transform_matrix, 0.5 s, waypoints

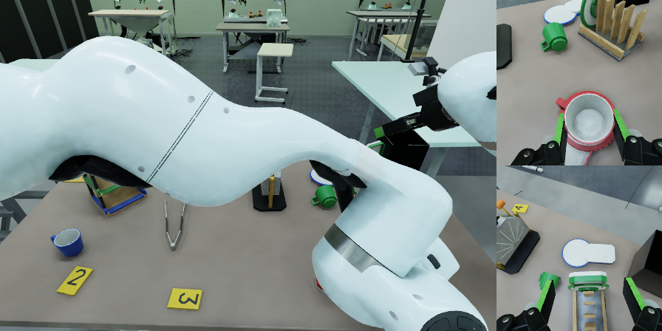R 546 -348 239, 67 36 -65, 47 -88 -1, 85. L 306 -244 82, 81 -14 -57, -18 -98 0, 55. Camera -94 1 563, 83 1 -57, 1 -100 1
right matrix: 0.580 0.470 0.666 0.546 0.303 -0.883 0.359 -0.348 0.756 -0.007 -0.654 0.239; gripper: 0.085
left matrix: 0.563 -0.175 0.808 0.306 -0.099 -0.985 -0.145 -0.244 0.820 0.001 -0.572 0.082; gripper: 0.055

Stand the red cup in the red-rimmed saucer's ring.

right matrix: 0.580 0.471 0.665 0.546 0.303 -0.882 0.360 -0.347 0.756 -0.007 -0.654 0.239
left matrix: 0.572 -0.195 0.797 0.326 -0.107 -0.981 -0.164 -0.247 0.813 0.008 -0.582 0.059; gripper: 0.015
